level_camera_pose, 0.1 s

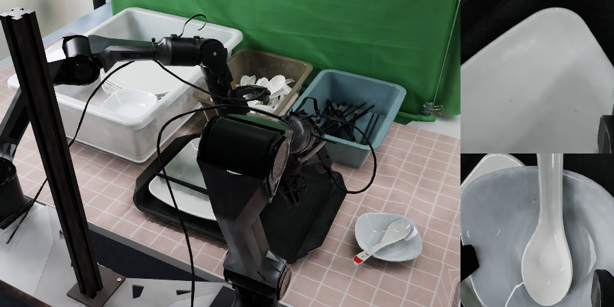R 80 708 793, -17 88 45, 34 48 -81, 16. L 27 703 905, 33 90 -28, 34 -39 -85, 2. Camera 802, 0 62 78, 100 1 0
R520677448483588545534548419016 L507676476533590472534461415002

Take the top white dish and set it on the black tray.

R520677448482585549531552420016 L507676477533590472535461415000
